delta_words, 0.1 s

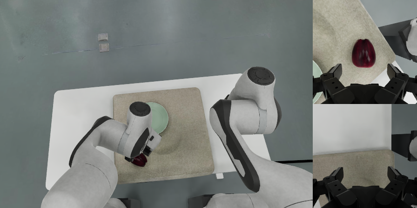R 265 848 304, 0 100 -3, 3 -3 -100, 85. L -100 995 216, -11 97 -21, -53 -24 -81, 85. Camera 1155, -2 91 41, 100 2 0

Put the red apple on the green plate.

L down 2 tipaway 0
